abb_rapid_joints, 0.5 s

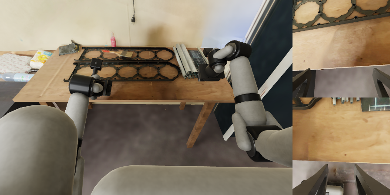R joints -19 8 3 -102 34 89 19, 610 -208 139, 48 4 -88, 6 -100 -1, 38. L joints 5 21 7 -132 8 74 -2, 562 288 130, 74 13 -67, -2 -98 -21, 89. Torso joints 594. Base. Camera 64 58 579, 69 1 -72, 2 -100 0
T_ROB_R: MoveAbsJ [-18.8,8.3,3.3,-102.5,34.0,89.4,19.0], vmax, fine, tool0;
T_ROB_R: g_MoveTo 37.7;
T_ROB_L: MoveAbsJ [5.3,21.3,6.6,-132.0,8.0,73.8,-1.5], vmax, fine, tool0;
T_ROB_L: g_MoveTo 89.1;
Set_torso [593.8];
Set_base [0.0,0.0,0.0];

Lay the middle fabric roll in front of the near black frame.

Set_base [25.9,0.6,0.0];
